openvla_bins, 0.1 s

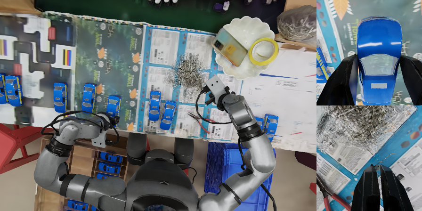R 210 -45 765, -19 -26 95, 82 -57 1, 5. L -180 45 740, 13 -13 98, -97 -20 10, 48. Camera 804, 0 18 -98

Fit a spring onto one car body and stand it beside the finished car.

125 130 126 133 122 122 0 132 127 126 126 136 129 11
